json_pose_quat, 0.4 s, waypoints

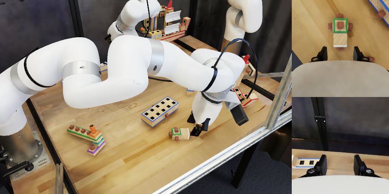R 288 -4 171, 70 -4 -71, 3 -100 9, 48. L -285 4 51, 15 23 -96, 84 -55 0, 57. Camera -679 499 700, 63 -45 -64, -58 -82 0
{"right": {"position": [0.288, -0.004, 0.171], "rotation": [0.036, 0.924, 0.032, 0.379], "gripper": 0.048}, "left": {"position": [-0.285, 0.004, 0.051], "rotation": [0.066, -0.871, -0.472, -0.122], "gripper": 0.057}}

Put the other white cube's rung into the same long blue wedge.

{"right": {"position": [0.287, -0.004, 0.170], "rotation": [0.036, 0.924, 0.032, 0.380], "gripper": 0.050}, "left": {"position": [-0.280, 0.010, 0.020], "rotation": [0.064, -0.873, -0.468, -0.119], "gripper": 0.058}}
